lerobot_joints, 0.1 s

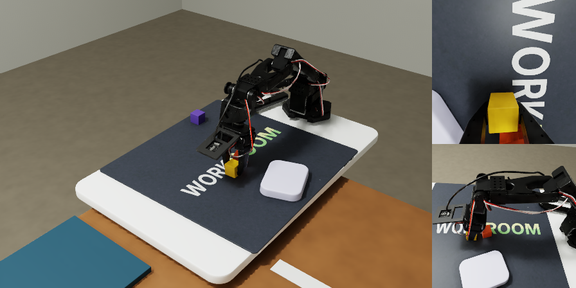R joints 11 49 -45 74 90, 296 -50 22, 19 -4 -98, -23 -97 -1, 24. Camera 1054 290 606, -75 -38 -54, -45 89 0
{"j1.pos": 10.7, "j2.pos": 49.3, "j3.pos": -45.4, "j4.pos": 74.4, "j5.pos": 90.0, "grip.pos": 21}

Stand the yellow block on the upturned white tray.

{"j1.pos": 10.7, "j2.pos": 46.2, "j3.pos": -48.9, "j4.pos": 79.5, "j5.pos": 89.8, "grip.pos": 0}
